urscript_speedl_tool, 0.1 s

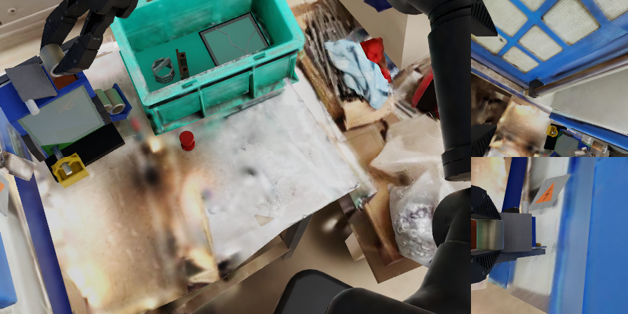R -274 752 442, -63 65 -41, -54 0 84, 39. L -174 492 -144, -45 82 36, 62 -1 79, 108. Camera 1032, 0 94 35, 100 0 0

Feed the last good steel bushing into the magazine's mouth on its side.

speedl(in_tool([-0.002, 0.003, 0.000, 0.00, 0.00, 0.00]), a=5) # right
rq_move(255) # right
speedl(in_tool([0.000, 0.000, 0.000, 0.00, 0.00, 0.00]), a=5) # left
rq_move(0) # left
